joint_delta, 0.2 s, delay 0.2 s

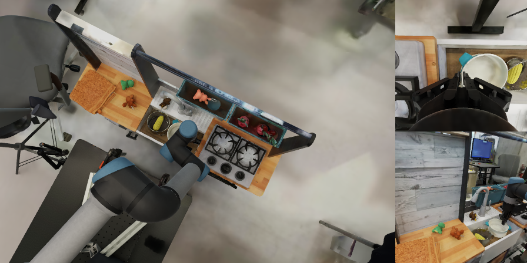R joints -192 4 61 -151 -91 -194, 687 -20 152, -7 -1 -100, -4 100 -1, 8. Camera 595 -127 1615, 10 6 -99, 48 -88 0

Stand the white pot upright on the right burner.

R496449564476503516492
